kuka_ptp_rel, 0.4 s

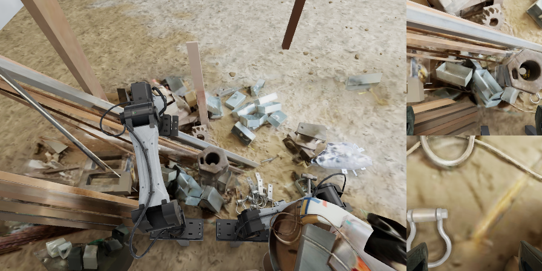R joints -76 158 50 24 -14 -96, 103 -382 88, 26 -4 -97, 34 -93 13, 75. L joints 13 77 98 -83 6 12, 277 177 667, 48 0 -88, 0 -100 0, 98. Camera -170 -1 1298, 55 3 -83, 3 -100 -2

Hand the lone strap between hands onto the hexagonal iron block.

R: PTP_REL {A1 -0.03, A2 0.53, A3 -0.02, A4 -1.45, A5 0.68, A6 -0.17}
R: GRIP(75.7)
